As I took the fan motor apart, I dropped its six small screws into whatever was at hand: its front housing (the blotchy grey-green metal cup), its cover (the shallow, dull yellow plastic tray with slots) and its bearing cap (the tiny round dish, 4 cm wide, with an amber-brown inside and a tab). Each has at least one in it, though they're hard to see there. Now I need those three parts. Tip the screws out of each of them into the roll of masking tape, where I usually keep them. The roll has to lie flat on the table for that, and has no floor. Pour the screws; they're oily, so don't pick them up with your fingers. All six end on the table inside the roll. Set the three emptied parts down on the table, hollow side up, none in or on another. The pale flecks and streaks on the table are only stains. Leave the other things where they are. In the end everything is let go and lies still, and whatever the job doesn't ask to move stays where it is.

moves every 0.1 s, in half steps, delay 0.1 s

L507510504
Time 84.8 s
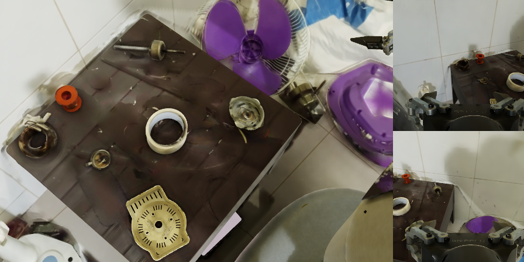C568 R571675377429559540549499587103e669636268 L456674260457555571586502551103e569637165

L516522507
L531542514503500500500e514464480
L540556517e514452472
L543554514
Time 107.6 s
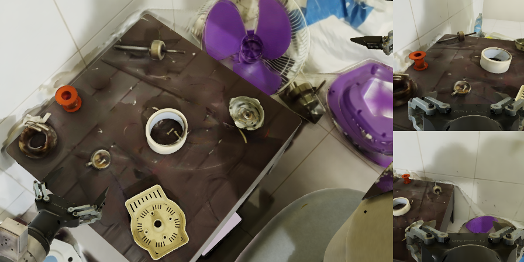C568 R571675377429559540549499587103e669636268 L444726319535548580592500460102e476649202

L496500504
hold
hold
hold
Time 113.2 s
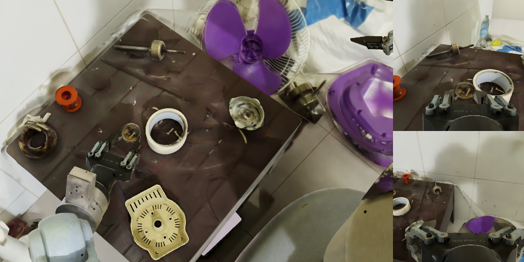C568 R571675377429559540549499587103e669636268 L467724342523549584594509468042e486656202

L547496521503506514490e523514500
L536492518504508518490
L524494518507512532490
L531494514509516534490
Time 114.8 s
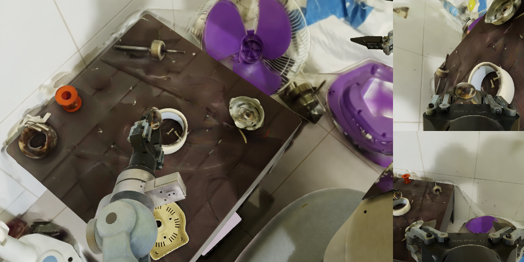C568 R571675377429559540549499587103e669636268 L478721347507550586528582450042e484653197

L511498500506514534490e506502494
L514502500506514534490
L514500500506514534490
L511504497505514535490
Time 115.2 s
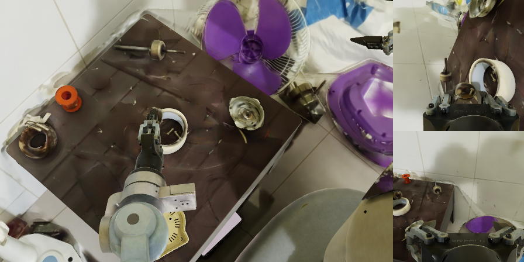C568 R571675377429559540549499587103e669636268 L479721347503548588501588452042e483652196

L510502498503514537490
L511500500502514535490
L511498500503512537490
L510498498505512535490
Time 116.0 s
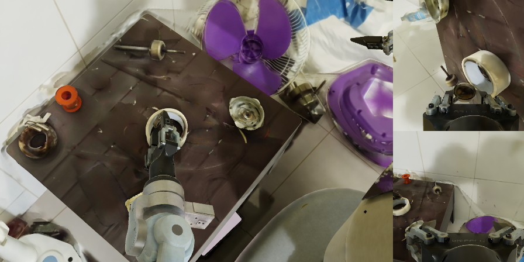C568 R571675377429559540549499587103e669636268 L481721346494541591449577462042e482651196

L506506497502504513490
L504504499
L503504500
hold
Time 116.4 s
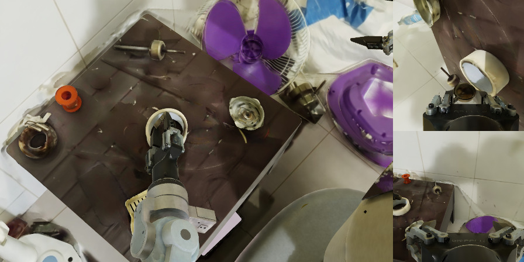C568 R571675377429559540549499587103e669636268 L482721346493540591444574463042e482651196

hold
hold
L501488501503494486490
L501476501503488472490
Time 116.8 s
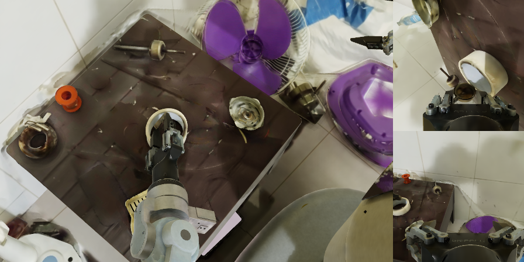C568 R571675377429559540549499587103e669636268 L482721346493540591448577462042e483651195

L501478501505482458490
L497490500505478449490
L500500500506472436490
L501496501509468428490
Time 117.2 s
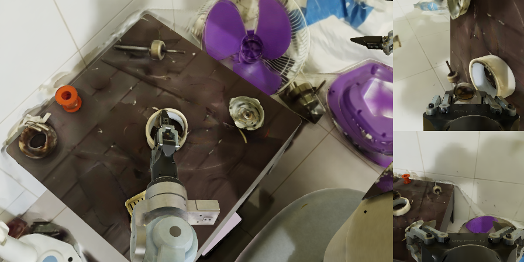C568 R571675377429559540549499587103e669636268 L482719346493539592487591460042e487653193

L500498500509466425490
L497500497508466424490
L497500497506470433490
L496500499506474445490e551522494
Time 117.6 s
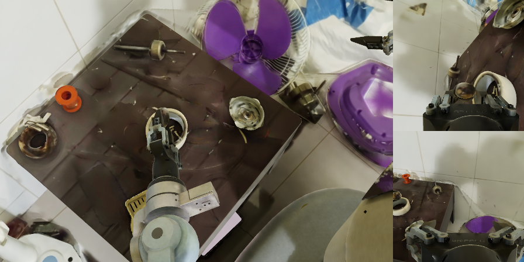C568 R571675377429559540549499587103e669636268 L482718346492538592545584469042e495658192

L494498497502486466490e531514497
L490500493498496484490
L477500489496500484490
L472502486494502477490
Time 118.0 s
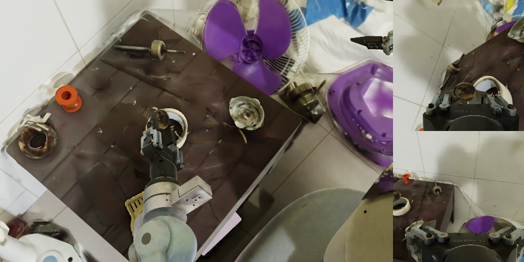C568 R571675377429559540549499587103e669636268 L482719345495540591563572472042e498659192

L455500484493502473490
L449504481490502470490
L443506478490500470490
L443508478491500469490
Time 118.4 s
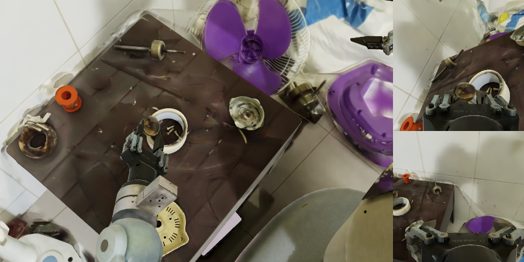C568 R571675377429559540549499587103e669636268 L474720341507546588577554466042e493657192

L440512475490500468490
L436514474490500468490
L433514474491500469490
L433518474490500470490
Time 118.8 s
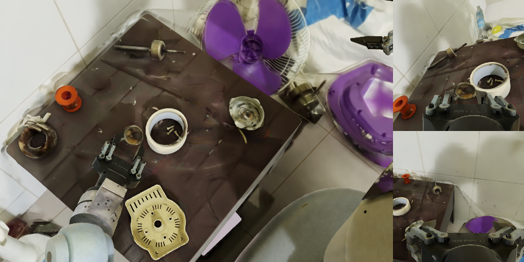C568 R571675377429559540549499587103e669636268 L465722336520549585587531462042e487655197

L432522472490500470490
L436522477491500472490
L456516485494500483490
L467520490496498487490e493506535
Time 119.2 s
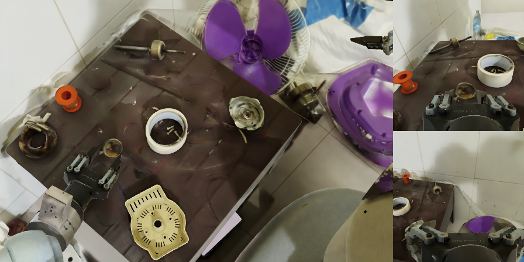C568 R571675377429559540549499587103e669636268 L454726332530550581591512459042e482654205

L477524492497500486490e496508538
L474524492497498489490
L476516493499498493490
L487512496
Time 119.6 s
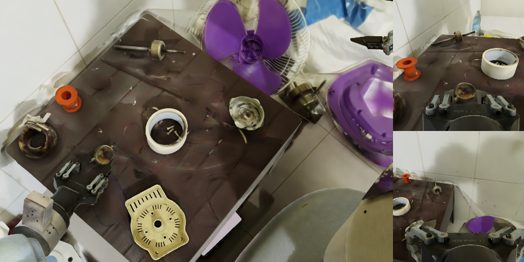C568 R571675377429559540549499587103e669636268 L450731330534549580591504459042e480655211

L491514497499500496490
L496514499
L496510501
L497510500500500497490
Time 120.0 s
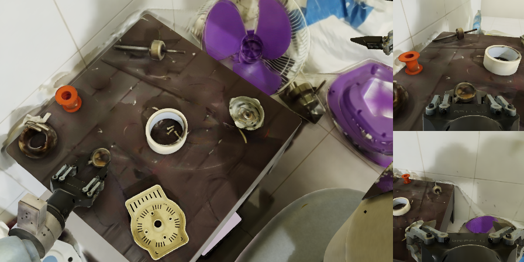C568 R571675377429559540549499587103e669636268 L449733330535549580591502459042e480655214

L499510499
L499510499
L500508500
L501504501
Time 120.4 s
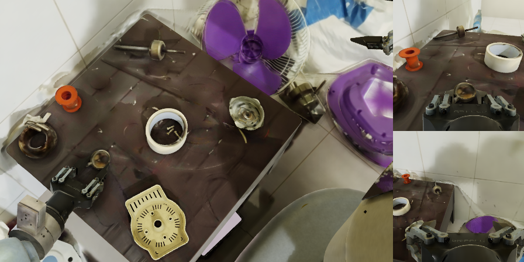C568 R571675377429559540549499587103e669636268 L448735329535548580591501459042e479655215

hold
hold
hold
hold
R493508496500498500500 L501502499500500500540
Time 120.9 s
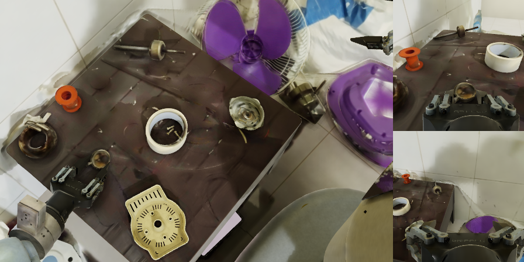C568 R571675377429559540549499587103e669635269 L448735330535548580591501459042e479655216

R486518492500496500500 L501502499500500500540
R472536483500490503500e524482524 L500494497500500500540
R460548475500488503500e529482534 L499488493500500500534
R479542476497492500500 L496488493500500500521
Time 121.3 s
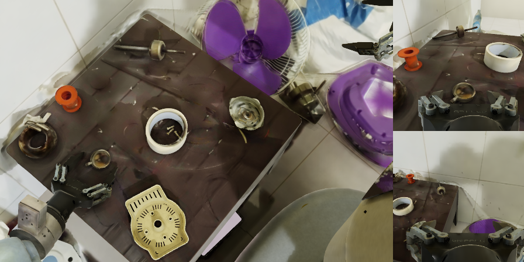C568 R565681374426557536543499590103e671635271 L449735329536549580591501459092e479655215

R474538478499492501500 L491472489500500500511
R466546478501488501500 L489456483
R459552474500486503500e507508532 L484450482
R460552475500488503500e506510534 L488442477
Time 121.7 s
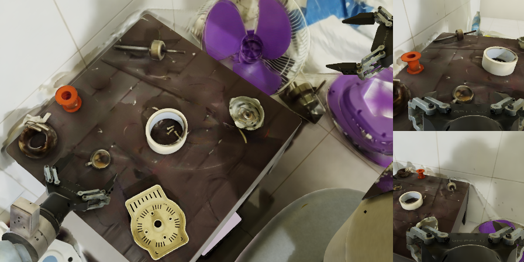C568 R559689369423556530536499593103e672635276 L447728326536549579591500459102e478653209

R462554474499488501500 L488432475
R460552472500488503500 L487426473501498501500
R476532485500492503500 L493452485
R477534483499492501500 L496454484501498501500
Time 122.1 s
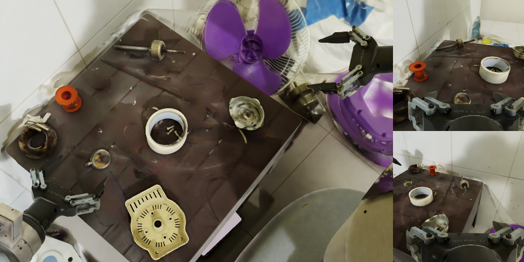C568 R552699364420555524529500596103e672639281 L445717321535549580591500459102e477649200

R464544479500488503500 L494442477499496501500
R457552472500486503500 L487428470
R477534483499492501500 L494452483e505490472
R476534482499492501500 L495466473499496501500e511490466
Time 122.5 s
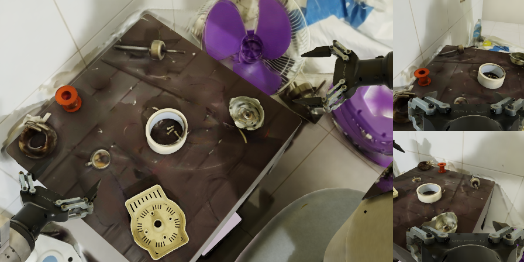C568 R545706360417553518522500598103e669643286 L444706317534550580592501461102e478645192

R464544476500488503500 L493464459497492500500
R459552474500486503500 L487458451499492501500
R466548478500490500500 L487472442497492503500
R470542479500490500500 L488488432497490503500
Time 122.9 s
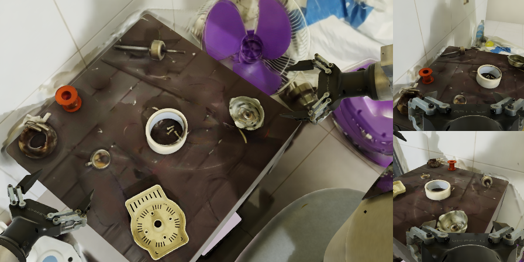C568 R538715355415552512514500599103e666647289 L442700307529551581594500466102e480641183

R470536482500490503500 L487494431496490501500
R482524490 L492496456496494501500
R491516494 L493496465497494503500
R491512494 L493496462
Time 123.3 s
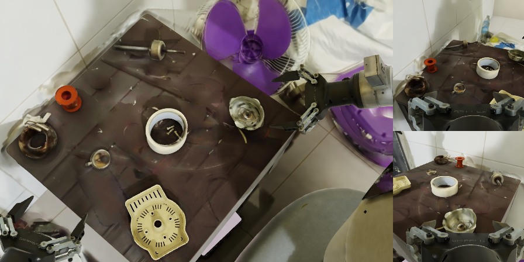C568 R534720353414551508509500600103e663651292 L440700297524554581596500471102e482635174

R491510494500498500500 L491498460499496501500
R493508496 L491496469497494500500
R494506497500498500500 L493496476
R497506497 L496496482
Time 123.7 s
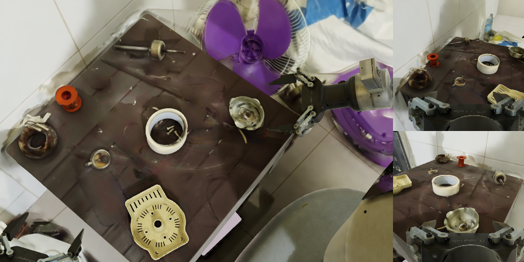C568 R533722352414551507508500600103e662651292 L439700290522555581597500474102e484632170

L494496486499498501500
L494496486
L496494487501498501500e511500491
L496496487501496501500e511500491
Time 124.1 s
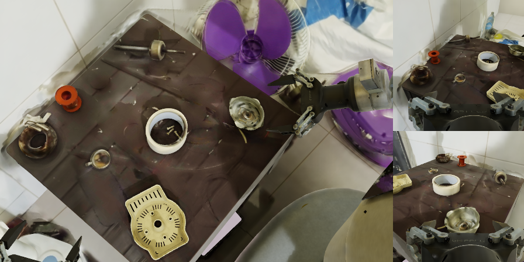C568 R533722352414551507508500600103e662652293 L438700287520556581597500475102e484630168

L497496489
L499496493
L496494496
L497494500
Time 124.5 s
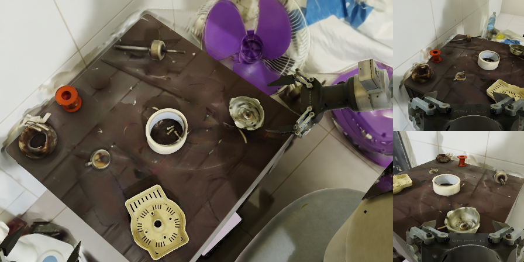C568 R533722352414551507508500600103e662652293 L438700286519555581597500476102e486630166

L496494501
L497496500
L497496500
L499496501
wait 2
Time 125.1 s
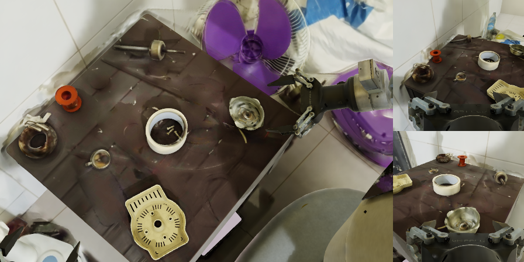C568 R533722352414551507508500600103e662652293 L438700286519555581597501476102e486630166

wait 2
R492506500
R483512500
R473522502
R472526503
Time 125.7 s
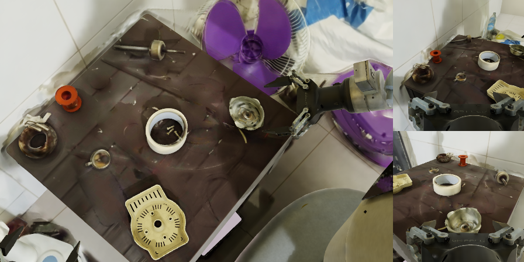C568 R530725352414551507508500600103e660654293 L438700286519555581597501476102e486630166

R477520503
R483516503
R484514504
R486514503
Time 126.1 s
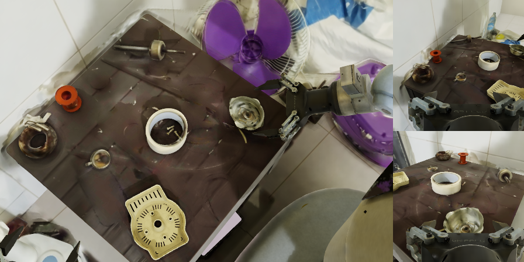C568 R526728352414551507508500600103e656657295 L438700286519555581597501476102e486630166

R489512503
R490510502
R490508502
R490508502
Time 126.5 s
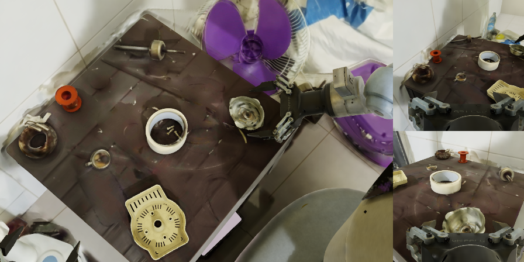C568 R523730352414551507508500600103e654658296 L438700286519555581597501476102e486630166

R490508502
R493506501e499502513
R497502503e502500513
hold
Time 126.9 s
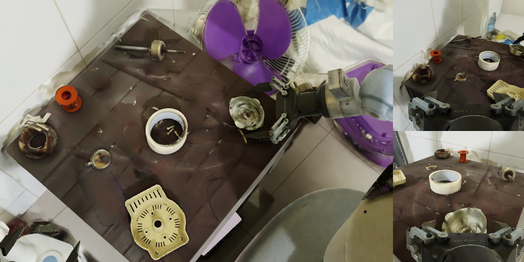C568 R522731352414551507508500600103e653659296 L438700286519555581597501476102e486630166

hold
hold
R500500503500500500460
R500500503501500501460
